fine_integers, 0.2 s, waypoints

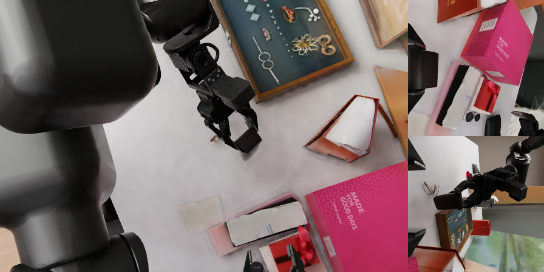R 265 -281 192, 16 98 -15, 99 -16 -3, 72. L 293 -48 157, 29 -70 -65, -89 -44 8, 49. Camera 155 -214 1190, 6 18 -98, 95 -31 0
26536,-28084,19200,-14613,-12076,-12170,7178,29329,-4791,15709,21199,-12674,9193,4891

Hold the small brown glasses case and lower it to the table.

26621,-26807,19167,-14495,-12107,-12204,7186,29014,-3074,16757,19668,-13354,9328,4694
